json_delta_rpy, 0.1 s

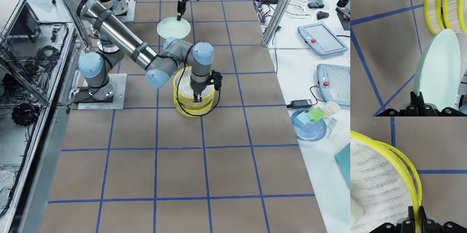R 511 -532 147, -1 0 -100, 0 -100 0, 9. L 443 39 176, -27 -73 -63, -21 -59 78, 3. Camera 403 -1102 1009, 0 48 -87, 100 -2 -1

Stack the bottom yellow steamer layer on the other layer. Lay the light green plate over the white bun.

{"right": {"position": {"x": 0.1, "y": 0.6, "z": -0.2}, "grip": 0.00}, "left": {"position": {"x": 6.6, "y": -13.7, "z": 1.4}, "grip": 0.00}}
